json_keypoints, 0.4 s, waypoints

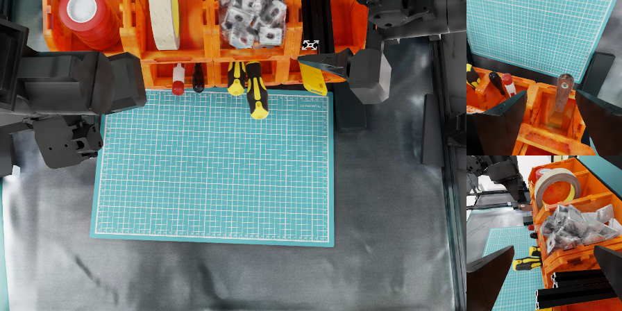R 63 -117 335, 16 83 -54, 98 -18 2, 86. L 5 157 241, 20 -25 -95, -10 96 -27, 53. Camera -177 -11 789, 18 -2 -98, -3 -100 1
{"right": {"points": [43.5, -216.5, 399.6, 10.7, -108.1, 333.4, 114.9, -126.7, 335.9]}, "left": {"points": [-18.2, 186.6, 354.9, 1.6, 191.9, 231.2, 8.9, 121.8, 251.0]}}

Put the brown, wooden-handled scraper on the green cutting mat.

{"right": {"points": [43.5, -216.5, 399.6, 10.6, -108.1, 333.4, 114.9, -126.7, 335.9]}, "left": {"points": [-32.5, 176.0, 337.0, 1.8, 197.7, 218.3, 1.9, 125.2, 227.5]}}
